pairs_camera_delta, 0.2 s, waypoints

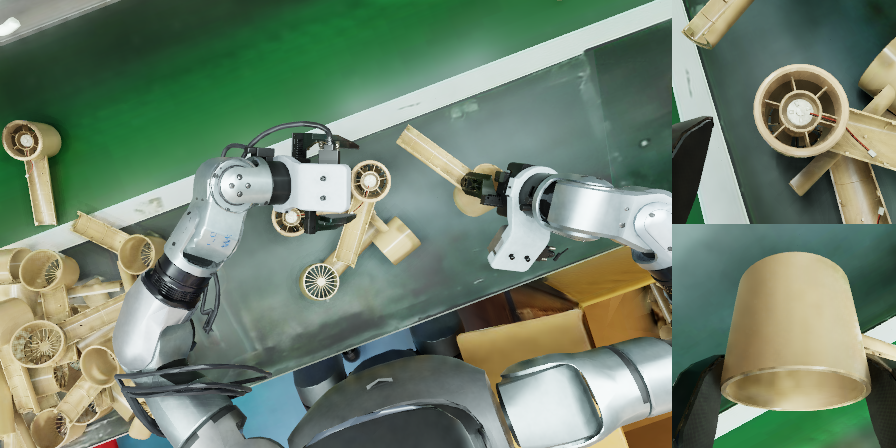R 197 -50 579, -19 -19 96, -96 -16 -22, 57. L 18 -53 572, 77 -6 63, -4 99 15, 82. Camera 699, 0 0 -100

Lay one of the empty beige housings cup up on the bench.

R: position x=+30 y=-16 z=+11 rotation rx=+8.4 ry=+7.1 rz=-5.4 grip=-20 | L: position x=+3 y=+1 z=-2 rotation rx=+0.3 ry=+0.2 rz=+0.8
